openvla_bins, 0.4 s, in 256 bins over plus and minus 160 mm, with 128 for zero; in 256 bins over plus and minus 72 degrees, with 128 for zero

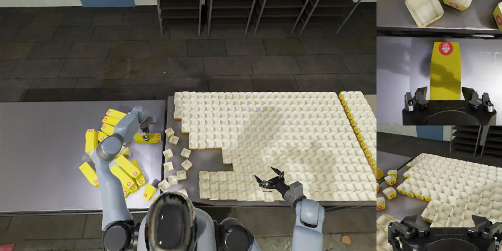R 396 244 1051, -33 -35 88, 92 -35 20, 103. L -292 82 1430, 0 50 87, 3 87 -50, 68. Camera 1328, 0 -50 -87

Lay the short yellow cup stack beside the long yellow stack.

128 128 128 128 128 128 255 128 126 124 128 128 128 169
